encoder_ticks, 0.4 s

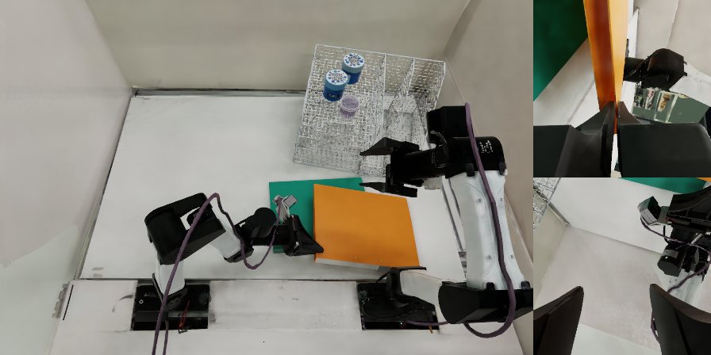R joints 1 68 87 -84 -28 97, 225 -189 309, 35 47 -81, -93 8 -36, 68. L joints -59 106 27 62 24 -83, 118 -95 77, 9 -96 -26, 3 -26 97, 3. Camera -170 42 953, 51 0 -86, -1 -100 -1
2062,2827,3036,1092,1734,3151,68,1374,3255,2361,2751,2322,1105,3

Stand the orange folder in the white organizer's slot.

2062,2827,3036,1095,1734,3151,69,1501,3078,2302,2604,2476,1084,0
